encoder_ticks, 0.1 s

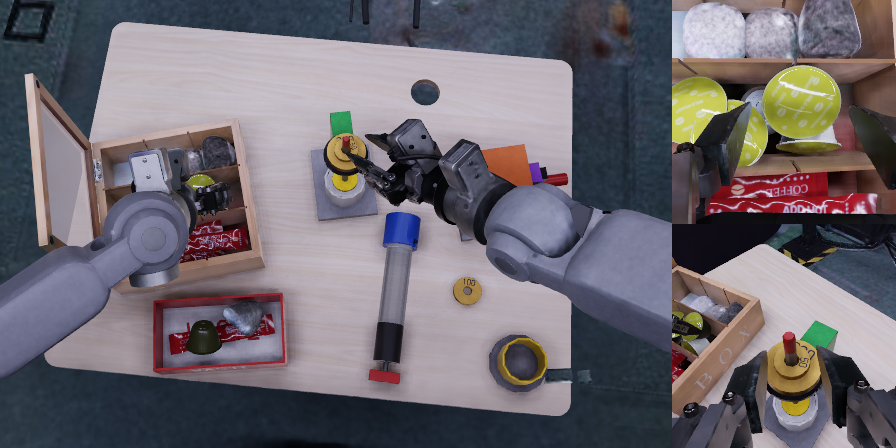R joints 44 45 -100 106 96 -3 6, 558 -4 225, 51 63 -59, 78 -62 0, 35. L joints 18 -38 32 -105 -116 22 -66, 523 237 78, 47 3 -88, 23 -97 10, 65. Camera 169 -5 1165, 29 3 -96, 9 -100 0
2551,2565,905,3255,3137,2010,2118,35,2251,1616,2414,848,732,2302,1296,65

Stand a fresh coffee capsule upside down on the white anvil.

2551,2565,905,3255,3137,2010,2118,36,2252,1610,2418,860,741,2302,1306,66
